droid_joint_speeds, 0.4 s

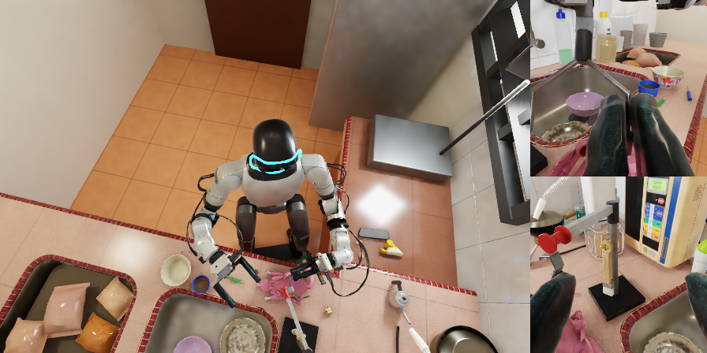R joints -28 -32 -22 -33 42 65 26, 341 -119 344, 80 59 -10, 59 -80 -2, 73. L joints -28 23 -2 10 -28 11 -72, 310 36 249, 24 -97 5, -97 -24 2, 3. Camera 371 -66 1127, -43 5 -90, 12 99 0

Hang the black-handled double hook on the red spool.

[0.00, 0.00, 0.00, 0.00, 0.00, 0.00, 0.00, 0.00, -0.12, -0.43, -0.08, 0.18, 0.03, -0.20, 0.23, 1.00]
